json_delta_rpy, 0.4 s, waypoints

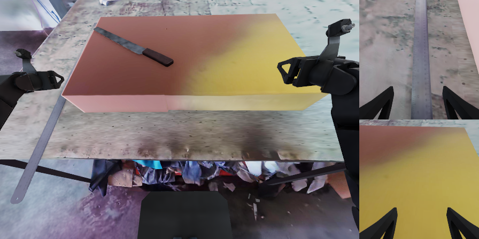R 574 -303 214, 88 12 -46, 13 -99 -1, 63. L 675 553 68, 77 3 -63, 5 -100 2, 63. Base. Camera 221 24 503, 50 1 -86, 0 -100 -1

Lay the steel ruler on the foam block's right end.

{"right": {"position": {"x": 0.1, "y": 0.2, "z": 0.0}, "rotation": {"roll": -0.1, "pitch": 0.0, "yaw": 0.0}, "grip": 0.64}, "left": {"position": {"x": 25.6, "y": 3.8, "z": -11.1}, "rotation": {"roll": 1.5, "pitch": 2.6, "yaw": 0.2}, "grip": 0.64}}
